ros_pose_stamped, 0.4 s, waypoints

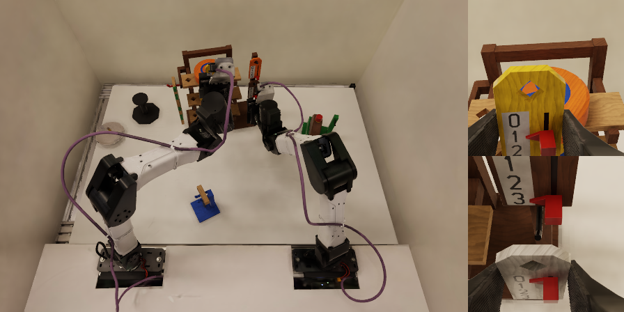R 537 -95 127, 94 22 -26, 23 -97 -2, 39. L 449 48 378, 97 17 16, 18 -98 -6, 40. Camera -166 -8 964, 50 -1 -86, 0 -100 1
right_pose: {position: {x: 0.5370, y: -0.0946, z: 0.1265}, orientation: {x: -0.788, y: -0.085, z: -0.605, w: 0.077}}
right_gripper: {position: 0.0393}
left_pose: {position: {x: 0.4488, y: 0.0482, z: 0.3777}, orientation: {x: -0.647, y: -0.034, z: -0.757, w: 0.089}}
left_gripper: {position: 0.0401}

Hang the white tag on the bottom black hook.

right_pose: {position: {x: 0.5427, y: -0.0949, z: 0.1262}, orientation: {x: -0.788, y: -0.082, z: -0.605, w: 0.075}}
right_gripper: {position: 0.0282}
left_pose: {position: {x: 0.4485, y: 0.0483, z: 0.3778}, orientation: {x: -0.647, y: -0.034, z: -0.757, w: 0.090}}
left_gripper: {position: 0.0382}
